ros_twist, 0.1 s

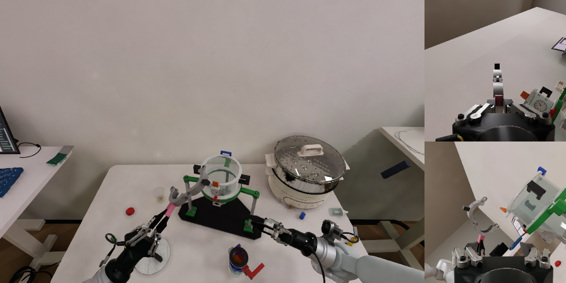R 405 -113 273, 26 92 29, 69 3 -72, 77. L 382 123 340, 61 -64 47, -8 -64 -76, 14. Camera 100 -9 833, 76 2 -65, 2 -100 -1

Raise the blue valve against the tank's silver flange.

right_twist: {linear: {x: 0.000, y: -0.019, z: -0.050}, angular: {x: -0.16, y: -0.12, z: 0.05}}
right_gripper: {position: 0.078}
left_twist: {linear: {x: 0.010, y: 0.043, z: -0.046}, angular: {x: 0.12, y: -0.12, z: 0.01}}
left_gripper: {position: 0.000}
